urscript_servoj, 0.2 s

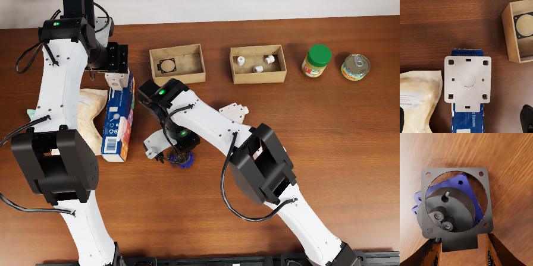R joints 46 145 126 -78 -2 -74, 319 81 35, -10 -6 -99, 87 48 -12, 36. L joints 1 123 117 -64 2 5, 497 265 179, 35 -2 -94, -6 -100 0, 89. Camera 19 37 900, 36 0 -93, -3 -100 -1
servoj([0.8001, 2.5363, 2.2067, -1.3619, -0.0266, -1.2917]) # right
rq_move(160) # right
servoj([0.0220, 2.1432, 2.0368, -1.1145, 0.0318, 0.0910]) # left
rq_move(22) # left

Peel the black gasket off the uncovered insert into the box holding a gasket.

servoj([0.7970, 2.5278, 2.2085, -1.3622, -0.0341, -1.2955]) # right
rq_move(162) # right
rq_move(19) # left
